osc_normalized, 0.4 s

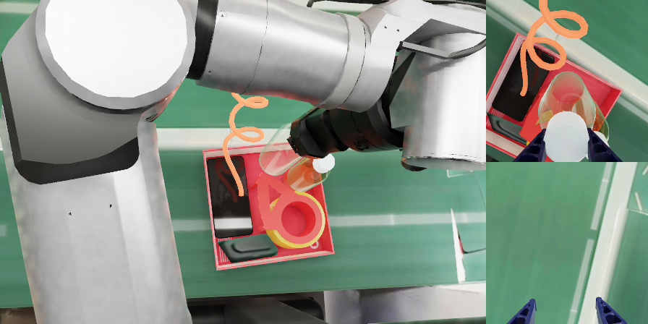R 465 -257 276, 10 -36 -93, -97 -26 0, 46. L 321 21 277, 22 16 -96, 57 -82 -1, 32. Camera 146 200 833, 22 -15 -96, -4 -99 14

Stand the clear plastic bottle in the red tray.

[0.000, 0.000, 0.000, 0.000, 0.000, 0.000, 0.10, -0.006, -0.015, -0.001, 0.000, 0.000, 0.000, 0.70]
